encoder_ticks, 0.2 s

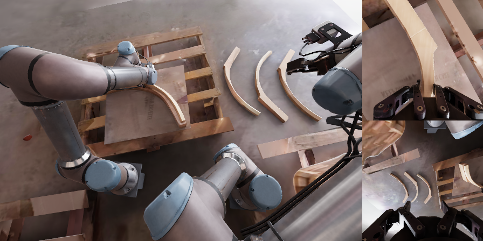R joints 44 -126 111 -95 -71 -42, 375 -380 632, 47 -2 -88, 1 100 -2, 87. L joints 78 -61 109 -141 -91 -267, 595 311 204, 4 -3 -100, 97 -25 5, 35. Camera -15 -36 1079, 38 8 -92, 10 -99 -5
2546,614,3306,964,1238,1572,87,2936,1357,3288,440,1015,-988,35

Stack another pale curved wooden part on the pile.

2546,614,3306,964,1238,1572,87,2936,1359,3291,436,1014,-988,0
